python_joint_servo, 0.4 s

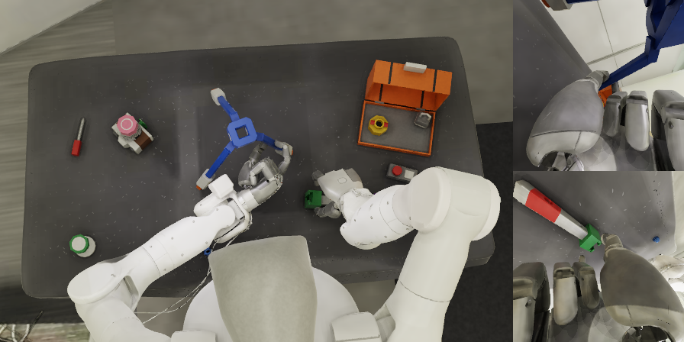R joints 129 -20 -83 124 -46 -45 -23, 361 -159 67, -2 16 -99, -99 11 4, 55, tips -54 -65 199, -51 -129 198, -23 -77 97, -4 -81 91, 15 -88 82. L joints 44 -30 13 88 120 4 -28, 486 -50 155, 96 -19 18, -24 -92 31, 15, tips -41 85 194, -40 108 193, -21 75 100, -1 76 94, 18 83 84. Camera 75 26 1538, 24 -2 -97, -10 -100 0
right.servo_j([2.246, -0.356, -1.451, 2.165, -0.803, -0.787, -0.406])
right.gripper.move(0.055)
right.move_thumb(-0.054, -0.065, 0.199)
right.move_index(-0.051, -0.129, 0.198)
right.move_middle(-0.023, -0.077, 0.097)
right.move_ring(-0.004, -0.081, 0.091)
right.move_little(0.015, -0.088, 0.082)
left.servo_j([0.761, -0.516, 0.222, 1.534, 2.094, 0.077, -0.481])
left.gripper.move(0.015)
left.move_thumb(-0.041, 0.085, 0.194)
left.move_index(-0.040, 0.108, 0.193)
left.move_middle(-0.021, 0.075, 0.100)
left.move_ring(-0.001, 0.076, 0.094)
left.move_little(0.018, 0.083, 0.084)

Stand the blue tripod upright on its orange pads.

right.gripper.move(0.057)
right.move_index(-0.050, -0.128, 0.198)
left.servo_j([0.692, -0.495, 0.318, 1.583, 2.178, 0.024, -0.406])
left.gripper.move(0.000)
